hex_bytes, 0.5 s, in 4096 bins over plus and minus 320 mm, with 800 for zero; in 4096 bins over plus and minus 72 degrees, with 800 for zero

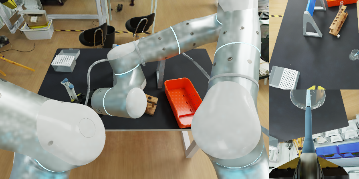R -264 638 460, -74 52 42, -50 -1 -87, 22. L -457 299 651, 30 95 11, 10 8 -99, 0. Camera 839, 1 77 63, 100 -1 0

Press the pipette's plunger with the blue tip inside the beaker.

80B8007FE7FC8007FDFFF81E82385B7BB8187E9FFF
